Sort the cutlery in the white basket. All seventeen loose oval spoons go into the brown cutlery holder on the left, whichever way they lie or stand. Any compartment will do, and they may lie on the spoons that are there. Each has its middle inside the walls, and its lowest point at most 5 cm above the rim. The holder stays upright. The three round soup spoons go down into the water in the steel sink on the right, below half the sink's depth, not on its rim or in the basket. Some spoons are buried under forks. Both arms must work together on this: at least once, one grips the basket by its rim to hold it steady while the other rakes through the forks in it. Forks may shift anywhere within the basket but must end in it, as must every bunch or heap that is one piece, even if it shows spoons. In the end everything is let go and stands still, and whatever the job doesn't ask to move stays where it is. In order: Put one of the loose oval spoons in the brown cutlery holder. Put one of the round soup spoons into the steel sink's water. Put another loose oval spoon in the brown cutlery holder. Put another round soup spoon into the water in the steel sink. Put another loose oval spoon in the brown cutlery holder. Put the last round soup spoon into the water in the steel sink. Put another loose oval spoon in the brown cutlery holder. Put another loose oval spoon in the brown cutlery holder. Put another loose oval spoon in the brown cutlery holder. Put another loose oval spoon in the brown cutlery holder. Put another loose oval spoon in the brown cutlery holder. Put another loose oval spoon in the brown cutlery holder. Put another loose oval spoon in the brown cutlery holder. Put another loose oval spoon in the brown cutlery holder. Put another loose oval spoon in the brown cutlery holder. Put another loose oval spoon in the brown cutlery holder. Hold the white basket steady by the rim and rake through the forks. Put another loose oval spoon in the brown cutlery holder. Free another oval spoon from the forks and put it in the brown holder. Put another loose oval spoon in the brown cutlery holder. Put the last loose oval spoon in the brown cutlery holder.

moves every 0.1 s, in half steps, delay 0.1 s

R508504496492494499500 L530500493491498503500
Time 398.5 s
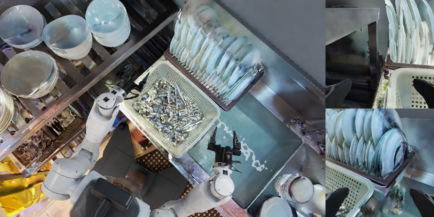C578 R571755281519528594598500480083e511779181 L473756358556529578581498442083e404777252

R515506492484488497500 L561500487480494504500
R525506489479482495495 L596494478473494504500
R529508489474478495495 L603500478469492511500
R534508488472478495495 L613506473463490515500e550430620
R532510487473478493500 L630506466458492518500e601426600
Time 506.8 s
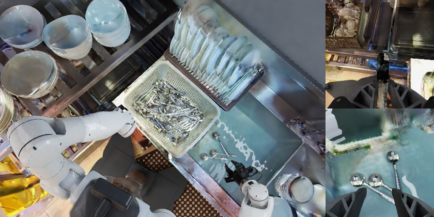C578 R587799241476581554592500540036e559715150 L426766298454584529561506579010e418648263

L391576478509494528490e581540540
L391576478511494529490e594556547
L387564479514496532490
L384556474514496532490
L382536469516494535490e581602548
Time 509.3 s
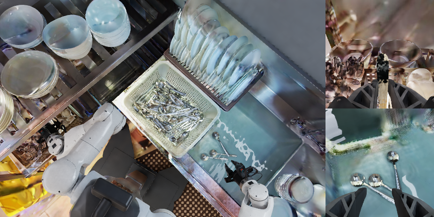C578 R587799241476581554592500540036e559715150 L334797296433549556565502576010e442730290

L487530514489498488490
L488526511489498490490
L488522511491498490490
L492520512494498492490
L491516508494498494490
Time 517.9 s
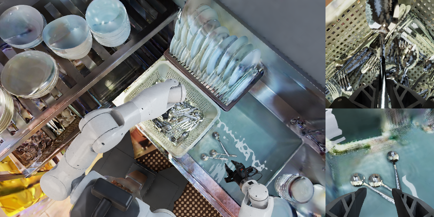C578 R587799241476581554592500540036e559715150 L495765312484599501500499600009e450667270

L448452529499522502491
L463462523499516502491
L480482510499508502491
L492494504
hold
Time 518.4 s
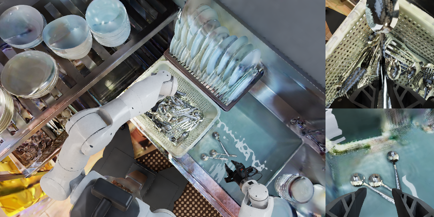C578 R587799241476581554592500540036e559715150 L487757317483598503512499599009e444660267

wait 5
L473498487501512503491
L443496474504526508491
L416496461504536514491
L402498452501540517491
L393500449502540518491e444452460
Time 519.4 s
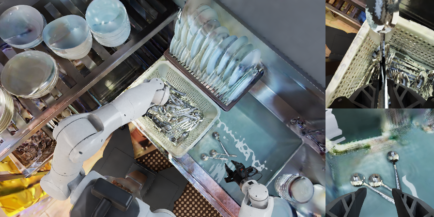C578 R587799241476581554592500540036e559715150 L472756311476597510536499593009e437653261

L390502450502540518491e441456457
L386516451501536522491
L380526455505530523491
L376540460506520525491
L378550467506510525491
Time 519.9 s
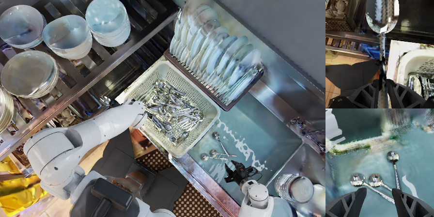C578 R587799241476581554592500540036e559715150 L446760301466591523560503580009e428645253

L380560474507502528491
L383566477509498528491
L386570476510496527491
L385568478510494527491
L383566477507492528491
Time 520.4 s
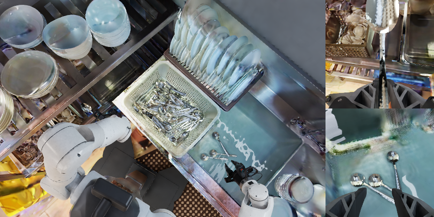C578 R587799241476581554592500540036e559715150 L414777296445577532558508581009e436652260

L385566478506492527491
L381556477504492527491
L375546475502490526491
L374534474501488523491
L374524474500488519491e515584549
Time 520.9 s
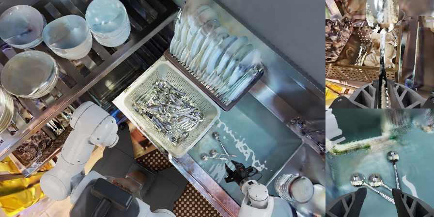C578 R587799241476581554592500540036e559715150 L383791291427562529548517586009e444673279

L373514476502492513491e507576542
L370506477502496511491
L379502484506504506491
L389502503510512501491
L407500513509516497491
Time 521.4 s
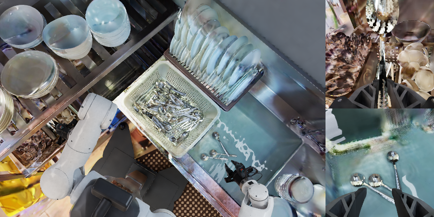C578 R587799241476581554592500540036e559715150 L352793289424556534549514586009e440691292

L423500522510520495491
L446512522507518492491e462562525
L460526518504516489491e464560519
L480546514499514485491
L489560502493508483491
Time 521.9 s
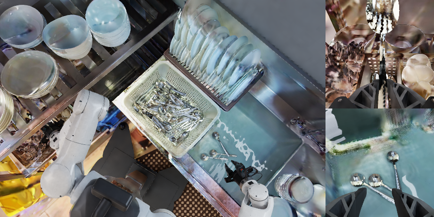C578 R587799241476581554592500540036e559715150 L340799293436561547562504578009e429706299

L499564504491506484491
L499558502490504486491
L501550503491502489491
L499542502492500491491
L501538503492500493491
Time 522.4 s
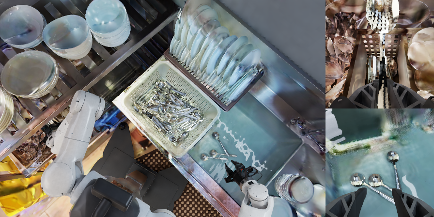C578 R587799241476581554592500540036e559715150 L340813293446572543564503577009e424713300

L501534503492500493491e505518497
L503528503494498494491
L501522504495500496491
L503514505
L501506503
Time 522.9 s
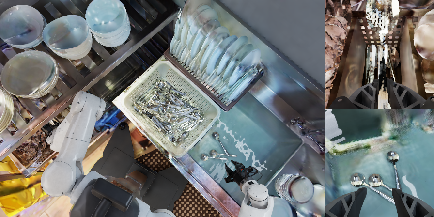C578 R587799241476581554592500540036e559715150 L340819293449577539563504577009e423716300

hold
hold
L500502500500500500514
L500502500500500500513
L500500500500500500510
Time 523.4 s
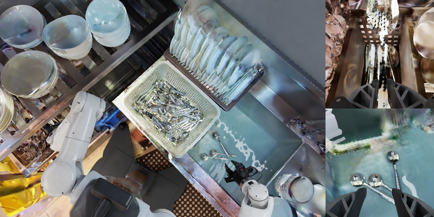C578 R587799241476581554592500540036e559715150 L340819293449577539564504577020e423716300

hold
hold
hold
L510472489506498513500
L520446477511494523500
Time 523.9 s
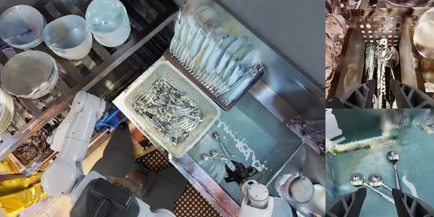C578 R587799241476581554592500540036e559715150 L340817293445573540562504578020e426714299

L546426465514492528500
L557412462514490532500
L588428477505490523506
L609448497500490513506
L621462516499494502509e576394437
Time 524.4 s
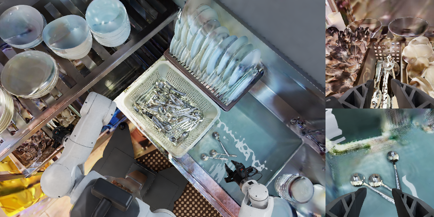C578 R587799241476581554592500540036e559715150 L357799287426555539553511584026e440699292

L623472518495496496506e557398433
L623470524496500494508
L623468529497502491505
L621460528497500484505
L620454526498498482500
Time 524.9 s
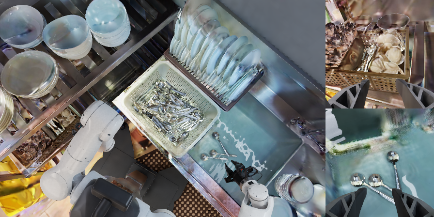C578 R587799241476581554592500540036e559715150 L388790290429562533551513585037e447673276

L616448524496498480500
L614444524494498475500
L612440523493494472500
L612436523493494470500
L612436523493494470500
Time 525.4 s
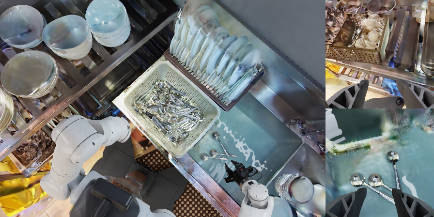C578 R587799241476581554592500540036e559715150 L414777294441576525549510586038e438653262

L611436521493494470500
L616442524493494470500
L619448528493494470500
L623464531493496470500
L626476532493496472500
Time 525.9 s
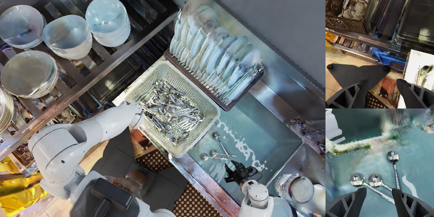C578 R587799241476581554592500540036e559715150 L446762300464592515546504589038e430647257

L626496534491494476500
L624508538493494477500
L622520539492496478500
L621526541492496478500
L621528541494496479500
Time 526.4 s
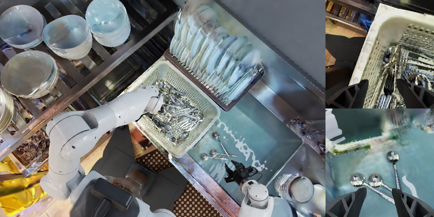C578 R587799241476581554592500540036e559715150 L477765309483598506542502591038e437657267

L622528539494496479500
L612526536494496481500
L604522535496496482500
L583516528496498486500
L563512519498498489500e517550525
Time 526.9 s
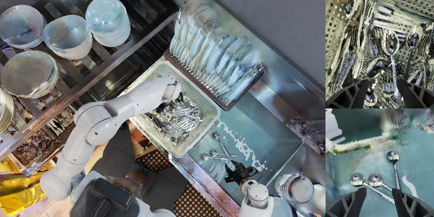C578 R587799241476581554592500540036e559715150 L504772317498600500539501592038e447671277

L534506512500500494500e505528516
L509502503
hold
hold
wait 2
L513524500501492503479
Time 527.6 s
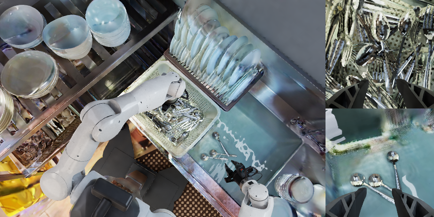C578 R587799241476581554592500540036e559715150 L508772319501600500539500592038e450678279

L525548502501486504479
L530560498500486506488
L528556503503484505500
L523558501501488503500
L514562503501492503500e511560512
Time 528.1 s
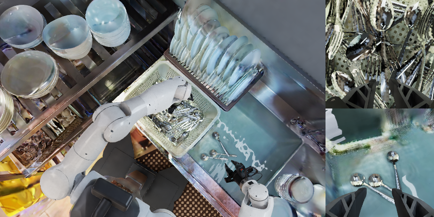C578 R587799241476581554592500540036e559715150 L514786319497600500527500596018e455689280

L506546502e502542513
L505528497
L499516502
L497518497
L496516494497500501482
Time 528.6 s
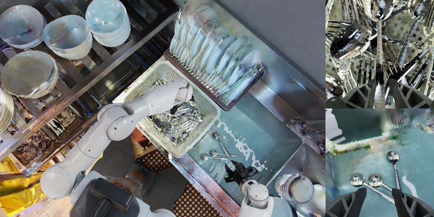C578 R587799241476581554592500540036e559715150 L515792320496600502525499597017e456696281

L497508495498500499482
L499504497500500500490
L499504497499500502490
L499504497499500502490
L499504497
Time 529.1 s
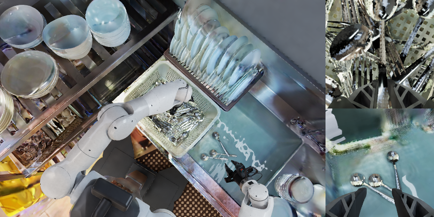C578 R587799241476581554592500540036e559715150 L515793319496600501525500597010e456696282

L499504497
L499504497
L499504497
L499504497
L499502497
L499502497
L499502497
L499502497
L499502497
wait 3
L499490497
L499478497
L500452500
L504430506
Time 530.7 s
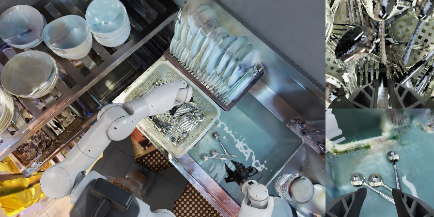C578 R587799241476581554592500540036e559715150 L514790318495600500525501597010e455693281

L490410509503504499490
L474402514503506499490
L451404519504510501490
L436414521503512503490
L437426517503512505490e448438499
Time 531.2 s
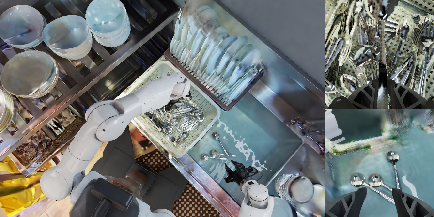C578 R587799241476581554592500540036e559715150 L505769321493600502532500595010e449678279

L441434518503512503490e452448499
L461450508502510501490
L467458510504506501490
L483476507
L496486507
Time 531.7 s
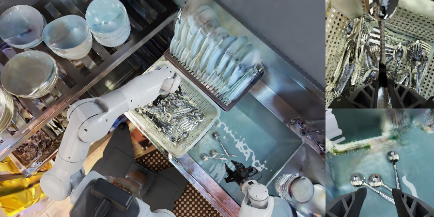C578 R587799241476581554592500540036e559715150 L494758324491599505539499592010e441668278

L501494503
L501494503
L503494503
L503492505
L503492505
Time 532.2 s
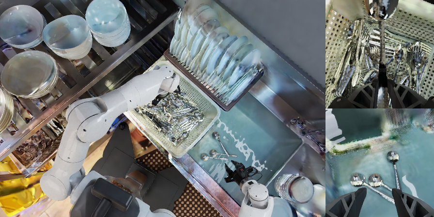C578 R587799241476581554592500540036e559715150 L494758323490599505539500592010e441667278

L503492505
L503492505
L503492505
L503494505
L503496503
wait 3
L470498483501506504490
L438498466503512509490
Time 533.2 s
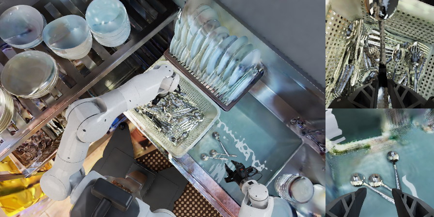C578 R587799241476581554592500540036e559715150 L492757323490599506540499592010e438664276

L407500450504518514490
L394502439505520516490
L387502434505520516490
L385504434504522518490
L383512440504520518490
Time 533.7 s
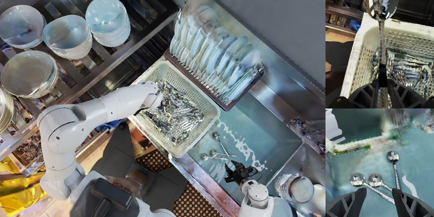C578 R587799241476581554592500540036e559715150 L466757310479597514556500583010e425652268

L382518443506516519490
L381528452507510523490
L382536456507508523490
L381548464508504526490
L384556469510498527490
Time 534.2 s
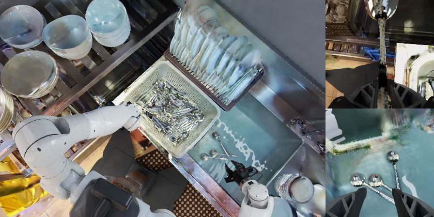C578 R587799241476581554592500540036e559715150 L437764300463590524563505578010e419647262

L386562474510496527490
L386566476509494528490
L388566477509494528490e572542537
L388564477507494528490e583554541
L385558478507494528490
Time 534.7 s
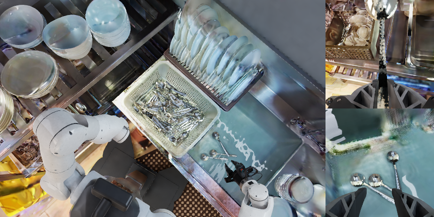C578 R587799241476581554592500540036e559715150 L409781295442576531557510582010e430656270

L384556476507492528490
L382548469502490526490e562586546
L381540466499488523490e568588529
L381526472502490520490
L378522467501490517490
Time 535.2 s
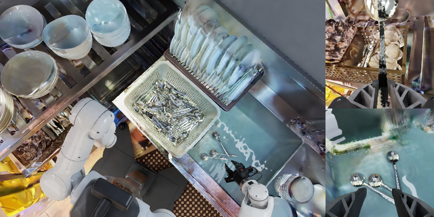C578 R587799241476581554592500540036e559715150 L380792290426561529547517586010e442676283

L377516463502494511490e511586537
L376512460503498509490e505592535
L384506482506508506490
L392506500509514499490
L412500510510516495490
